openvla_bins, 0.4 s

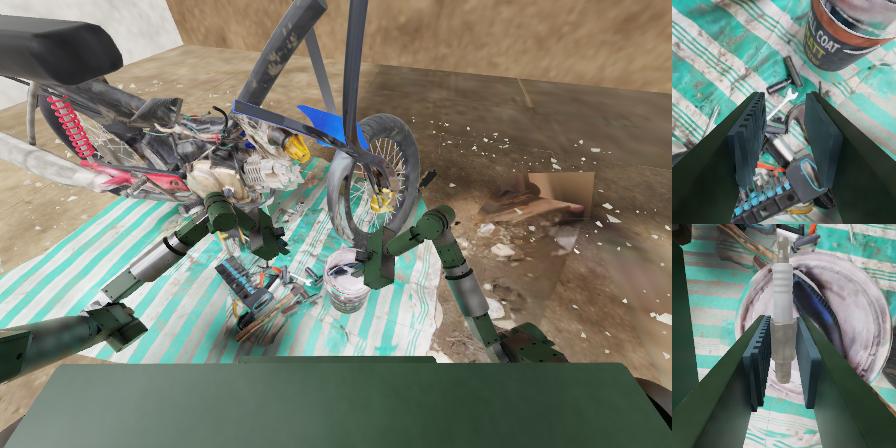R 63 144 694, -48 48 73, 18 -76 62, 17. L -174 81 774, 40 47 78, 33 73 -61, 26. Base. Camera 911, 0 -64 -77

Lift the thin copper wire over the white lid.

128 128 128 128 128 128 0 128 128 128 128 128 128 78 141 125 124
